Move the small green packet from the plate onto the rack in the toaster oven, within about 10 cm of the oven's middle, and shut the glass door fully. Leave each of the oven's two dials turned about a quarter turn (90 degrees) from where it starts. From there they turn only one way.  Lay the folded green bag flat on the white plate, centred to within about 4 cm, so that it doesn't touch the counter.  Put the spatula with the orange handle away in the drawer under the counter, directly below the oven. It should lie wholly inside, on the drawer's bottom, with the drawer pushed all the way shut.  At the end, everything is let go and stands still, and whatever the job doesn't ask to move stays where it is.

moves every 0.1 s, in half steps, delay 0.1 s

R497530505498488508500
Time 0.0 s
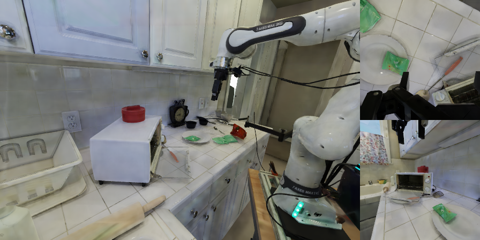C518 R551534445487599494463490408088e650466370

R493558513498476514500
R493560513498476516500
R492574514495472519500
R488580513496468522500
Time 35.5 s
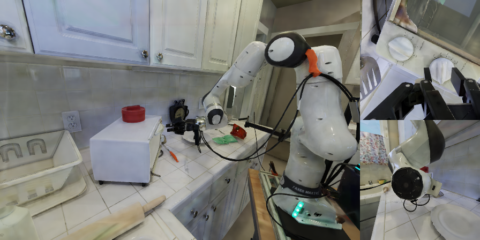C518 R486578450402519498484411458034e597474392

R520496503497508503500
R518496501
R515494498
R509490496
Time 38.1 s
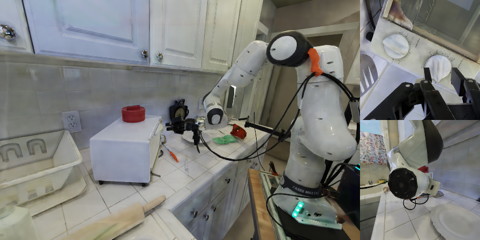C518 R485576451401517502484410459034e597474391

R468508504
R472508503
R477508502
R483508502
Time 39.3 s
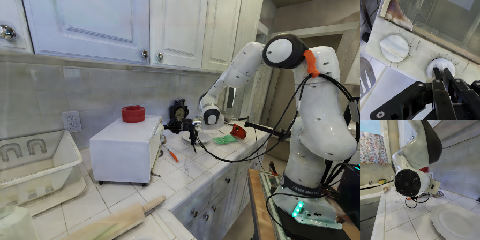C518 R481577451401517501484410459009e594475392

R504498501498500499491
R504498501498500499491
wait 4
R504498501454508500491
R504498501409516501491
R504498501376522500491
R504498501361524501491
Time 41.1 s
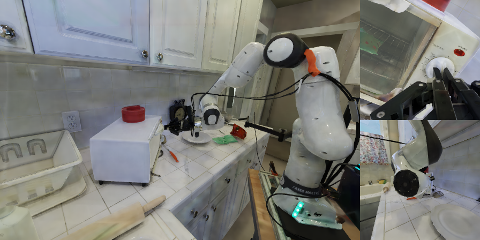C518 R481577451401517502494457590008e596475393

R502496501492500498522
R502496501494500498522
R502496501496498499522
R504496499500498500513
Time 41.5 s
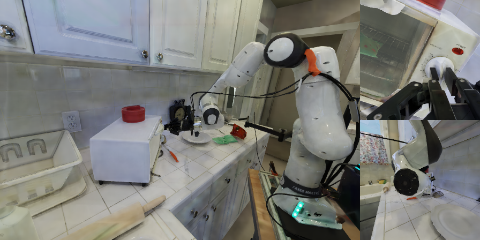C518 R481578451402518502495461592021e596475393

R505496497
R505496497
R503498495
R503496495
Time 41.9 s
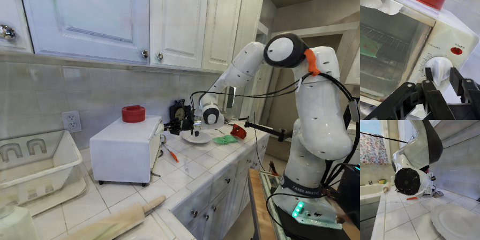C518 R481578452402518502495461592030e596475394

R503496497
R503496497
R503496497
R503498497
R505498497
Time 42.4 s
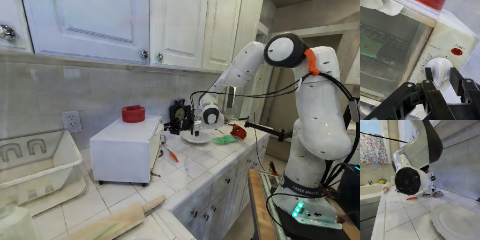C518 R481577451402518502494461592030e596475394

R505500497
R505500497
R503500497
hold
hold
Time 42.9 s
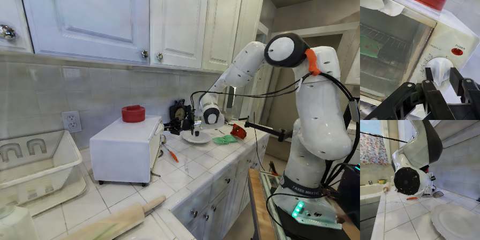C518 R481577451402518502494461592030e597475394

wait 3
R527504501498500501500
R552506499496502501500
R551524501482510497500
R541538502470516496500
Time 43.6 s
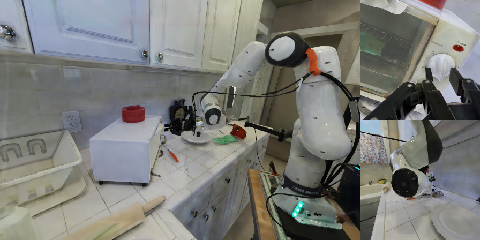C518 R484578451402518502495463593030e597474394

R520546501460522494500
R503554503454526494500
R495562505453528492500
R490570508451528489500
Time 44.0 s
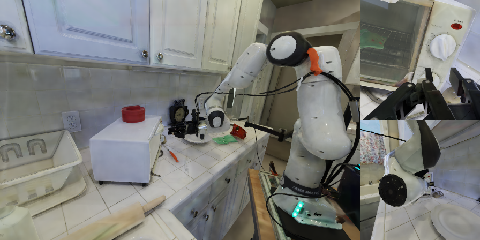C518 R489584450402521506502479598030e598474394

R489558510465522491500
R480554511469520492500
R476550514471518492500
R470548513471518492500
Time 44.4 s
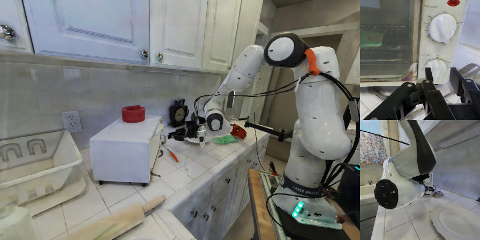C518 R489590449404525511510496599030e596475394

R463538513479514494500
R461530515487510494500
R461524515491508496500
R460522516493508494500
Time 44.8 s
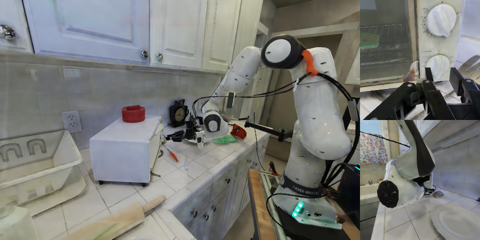C518 R487593449404527512514504599030e594477395

R463522515495508495500
R463522513495508495500
R468522512495506495500
R474522512495506497500
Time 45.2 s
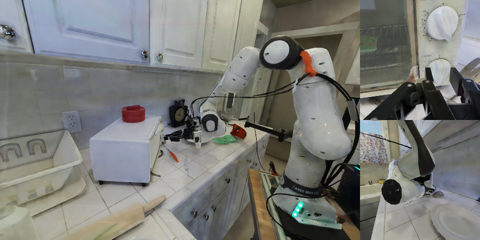C518 R484593449405527513514505599030e592477395

R480522513495506497500
R482522512495506497500
R482520512495506497470
R482518512495506497470
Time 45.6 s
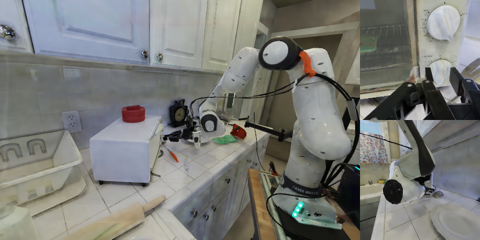C518 R483593449405527513515505599029e591478395

R485518510497506497473
R488514507499504498482
R494508500499502498491
R497506497501500498492
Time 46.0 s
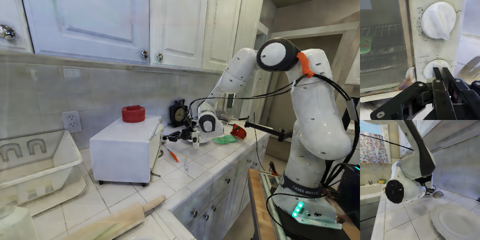C518 R482595451405528514517507598008e590479395

R497506497501500498492
R497506497501500498492
R497506497
R497506497
R497506497
R497506497
R497506497458514503492
R497506497414526511492
R497504497380536516492
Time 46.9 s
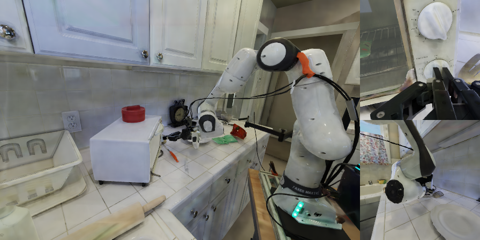C518 R482595451405528515520518596008e590479395

R497504495364542520492
R497504495356542520492
R498504493354544521491
R498502493353544523491
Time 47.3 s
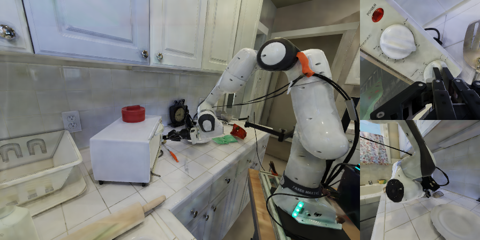C518 R482595451406529516533575557009e591479397

R498500491351544525491
R498498491394530518491
R498498491437516510492
R498496491472504505492
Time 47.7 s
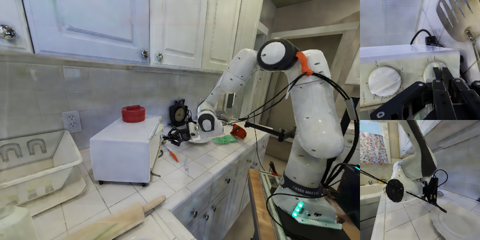C518 R482596451406530516529595492008e592479399

R496496491489500503492
R496496491496496501522
R496496491499496502522
R496496491502496501522
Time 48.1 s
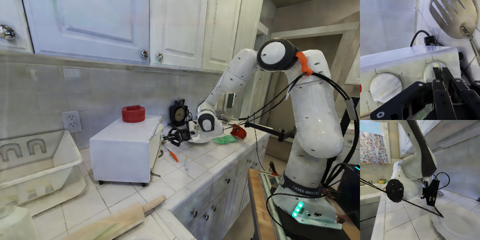C518 R482596451406530516527595483013e593479400

R501496498502496501513
R500490500
R499488502
R499488502
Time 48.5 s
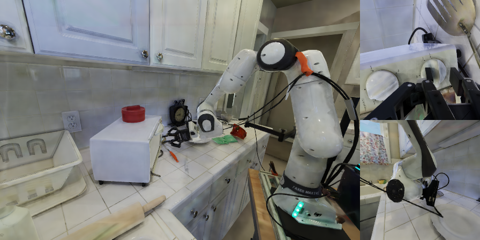C518 R482597450406531515528594483030e593479400

R500488500
R500490500
R500490500
R500490500
R500490500
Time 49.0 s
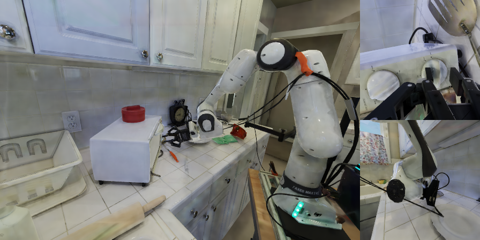C518 R482596450406530514528595484030e593479400

R499492498
R499492498
R499494498
R499494498
R499494498
R499494498
R499496498
hold
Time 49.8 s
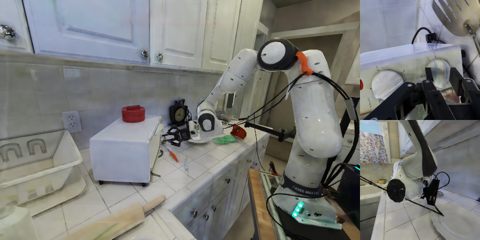C518 R481594451405529514526595484030e593479400

R507512498
R509516498
R509516498
R509516498
R508516500
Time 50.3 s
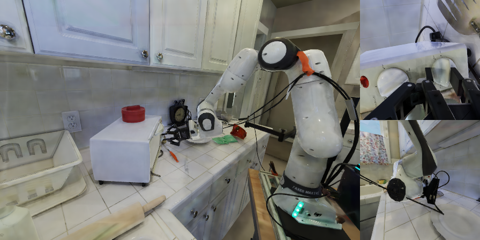C518 R481593450405528514526595484030e593479400

R508514502
R505510503
R503506503
R501504502
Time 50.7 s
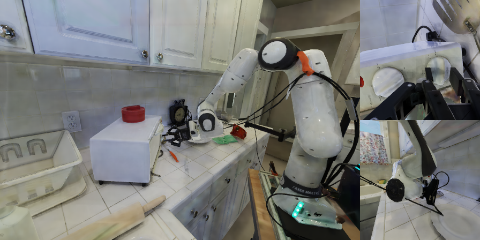C518 R482595450405529514527595484030e593479400

R499502502
hold
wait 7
R528494503
R557486503
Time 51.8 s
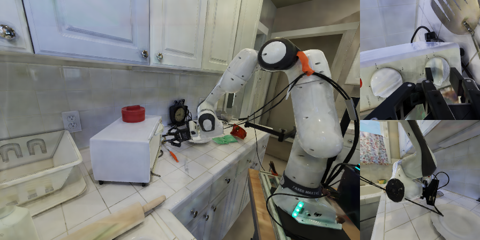C518 R482595450406530514527595484030e594478400

R583478499
R576472493
R582428488
R587390486500498506500
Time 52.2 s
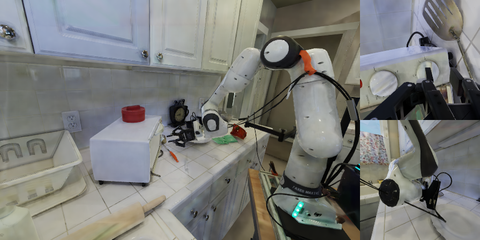C518 R490596452407532516529594483030e597476398

R569398483546482500500
R552422483589470490500
R536456481620460484500
R524482481597468484500
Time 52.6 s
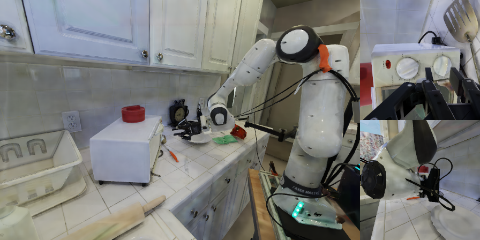C518 R497584452406529516531595507030e606471393

R517496484606464482500
R514496487621460480500
R511494489634456477500
R511494489606466482500
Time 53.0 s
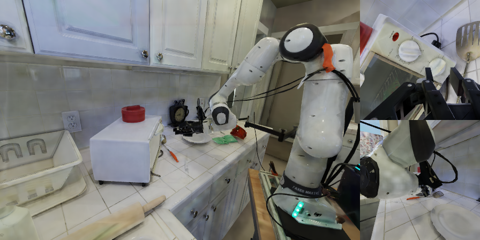C518 R498583451406529516533573561030e607470391

R537492500570468479540
R565492513542472474540
R572486519525476476540
R582478526521478475540
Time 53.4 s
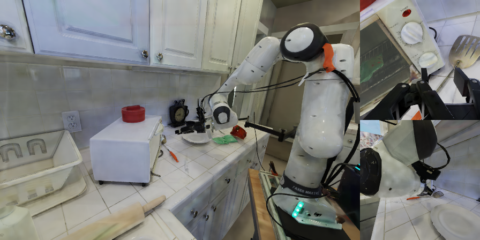C518 R502585452407536511527543586046e609469391

R588478525515478473538
R578482517510482476529
R582482518511482474521
R589486515510478472512
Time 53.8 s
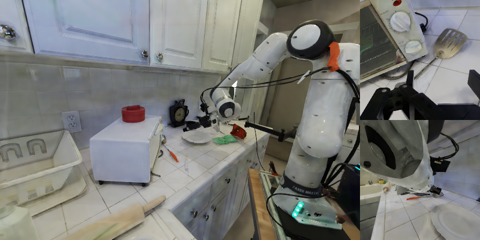C518 R513584458412548506523531592080e614467389

R580488511509480475500
R583486514509480475500
R589490515510480472500
R580492511507482475500
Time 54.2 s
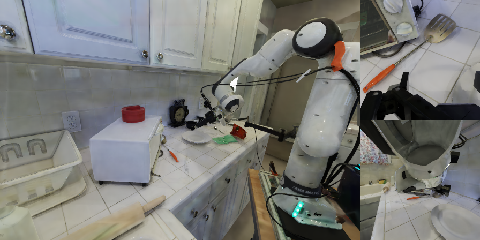C518 R524583463420560500517523596088e619466387

R584492512509480473500
R588494513510478472500
R576494510507480475500
R579494513507480473500
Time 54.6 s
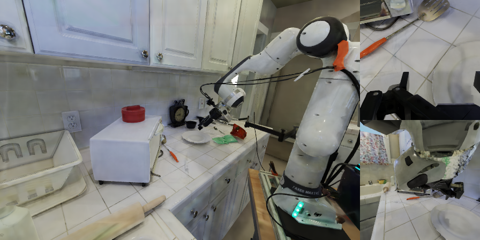C518 R536583467430572496511516598088e622465386

R583496516508478471500
R572496511506480477500
R577496514505480474500
R583498516505476472500
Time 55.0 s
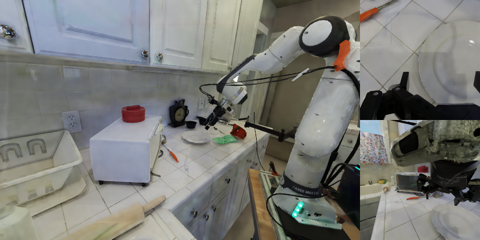C518 R547584472442581496504508600088e625465385

R574498511502478476500
R577498514503478474500
R583502514504476470500
R574502511503480474500
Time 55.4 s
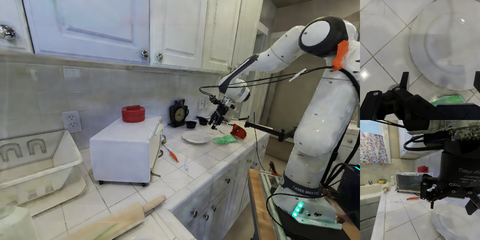C518 R558584477455589495495503600088e626465385

R577504512501478471500
R585508514502476469500
R577508512501480471500
R582510518502480469500
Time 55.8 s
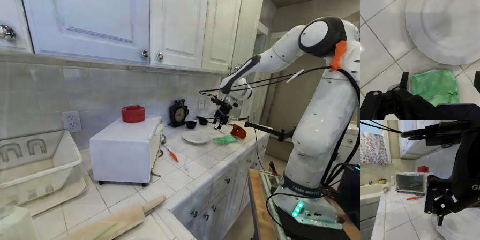C518 R569585481468595497485499599088e627465386

R588514519502478468500
R578514517502480469500
R582524518500480469500
R584530520500480467500
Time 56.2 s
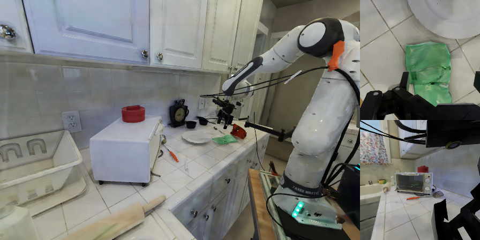C518 R580586485482598500476496597088e627465386

R582534519500480469500
R563544512498486475500
R542550507498490483500
R528552503497492489500
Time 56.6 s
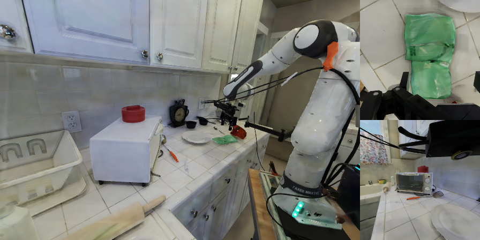C518 R589590488495600501468497595088e626466389

R522550502498494491500
R521544499498494493500
R519536497498494493500
R520530493498494493500
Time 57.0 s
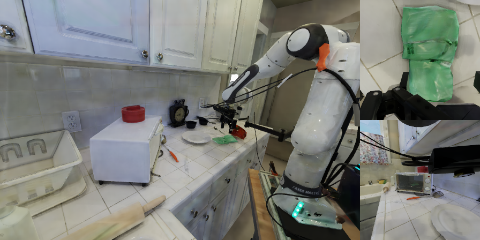C518 R590596490497600502468498595088e623467393

R520528493497494495500
R521528491497494495500
R521528491497494495500
R519524491497494495500
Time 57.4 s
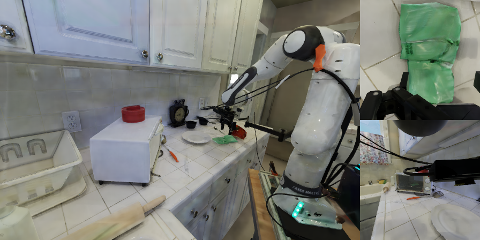C518 R591599490498600502467498594088e622468395

R518518488497494495500
R518514488497494497500
R518510488497494497500
R518510488497494497500
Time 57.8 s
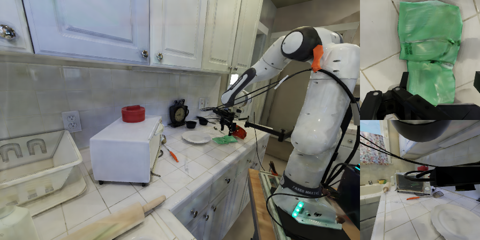C518 R591600490499600502467498594088e621468396

R518510488497494497500
R516508488497494497500
R511506490497494497500
R504502493
R499500496
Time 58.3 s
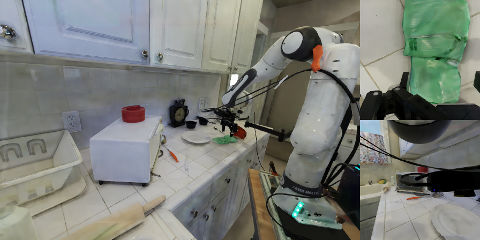C518 R593601489500600501465499594088e621468396

R497498497
R497498497
hold
hold
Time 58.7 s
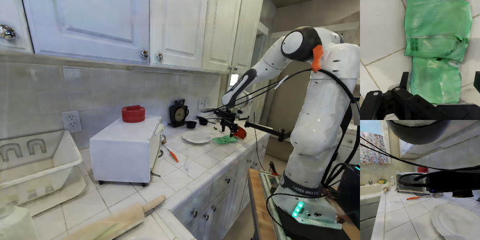C518 R593602489500600501464499593088e621468396

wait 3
R499496502
R499496502
R506520502502504501500
R512544501502508501500
R512564501502508501500
